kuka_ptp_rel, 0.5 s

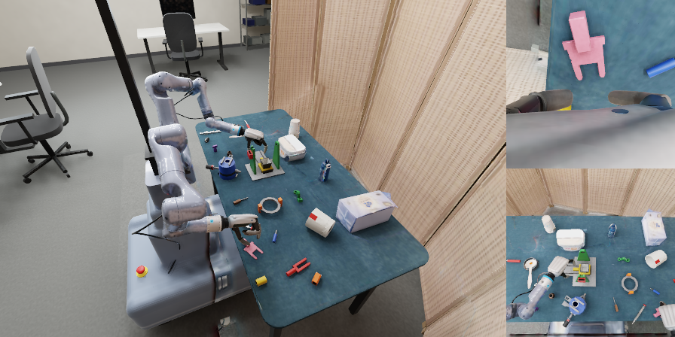R joints 0 -74 -15 -103 -83 92 -77, 225 -426 67, 16 -39 -91, 94 33 3, 37, tips -9 106 114, -24 138 134, -28 82 82, -48 88 81, -64 89 70. L joints -45 -91 -9 -88 58 55 24, 428 103 72, -2 -43 -90, 91 -38 16, 64, tips -16 95 120, -3 149 137, 8 89 66, 27 85 67, 45 85 61. Camera 66 -923 873, 24 73 -65, 95 -32 -1

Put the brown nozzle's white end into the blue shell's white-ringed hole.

R: PTP_REL {A1 -3.92, A2 -10.16, A3 -3.70, A4 8.94, A5 -6.72, A6 1.73, A7 -9.29}
R: GRIP(34.2)
L: PTP_REL {A1 0.97, A2 6.34, A3 4.96, A4 0.99, A5 14.89, A6 -1.92, A7 -8.50}
L: GRIP(55.1)
L: SET_thumb({thumb_x -0.1, thumb_y 1.9, thumb_z -1.6})
L: SET_index({index_x 0.1, index_y -3.2, index_z 0.0})
